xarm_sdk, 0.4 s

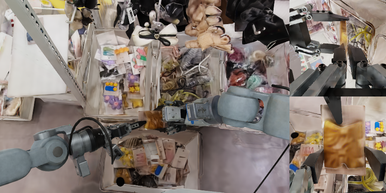R 328 48 237, 3 65 -76, 96 18 19, 60. L 310 89 256, 46 -80 -39, 12 49 -86, 6. Camera 103 64 1082, 34 3 -94, 10 -100 0
right.set_servo_cartesian([328.3, 48.4, 236.8, 165.9, -38.5, 109.7])
right.set_gripper_position(503)
left.set_servo_cartesian([309.6, 89.4, 256.1, -114.4, 18.8, -158.2])
left.set_gripper_position(51)

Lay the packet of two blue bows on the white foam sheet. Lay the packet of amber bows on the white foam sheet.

right.set_servo_cartesian([327.9, 48.7, 237.0, 165.9, -38.5, 109.7])
right.set_gripper_position(211)
left.set_servo_cartesian([309.4, 89.4, 256.3, -114.6, 18.7, -158.3])
left.set_gripper_position(0)
